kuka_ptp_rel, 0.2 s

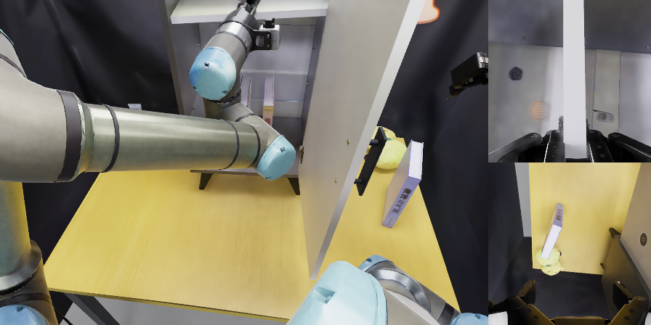R joints 46 -127 110 -96 -71 -40, 377 -417 580, 49 -1 -87, 0 100 -1, 87. L joints 36 -70 100 -213 -50 -92, 649 -15 628, 97 -25 2, 0 -7 -100, 17. Camera -116 -4 908, 69 1 -73, 2 -100 0

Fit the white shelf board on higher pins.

L: PTP_REL {A1 -0.02, A2 0.01, A3 0.33, A4 -0.17, A5 0.03, A6 0.59}
L: GRIP(0.0)
